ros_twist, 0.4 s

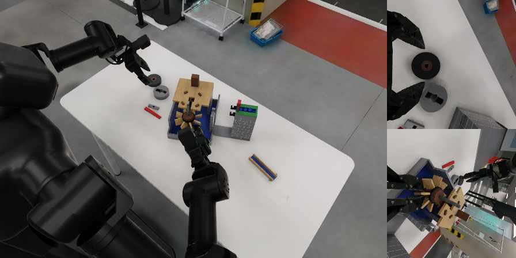R 472 -85 89, 59 71 -39, 81 -48 34, 6. L 600 286 25, 41 -28 -87, -58 -82 0, 81. Camera 17 -490 976, 42 37 -83, 65 -76 -1

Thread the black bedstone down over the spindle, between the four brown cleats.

right_twist: {linear: {x: 0.036, y: 0.019, z: -0.004}, angular: {x: 0.00, y: 0.00, z: 0.00}}
right_gripper: {position: 0.000}
left_twist: {linear: {x: 0.020, y: -0.016, z: -0.042}, angular: {x: 0.00, y: 0.00, z: 0.00}}
left_gripper: {position: 0.077}
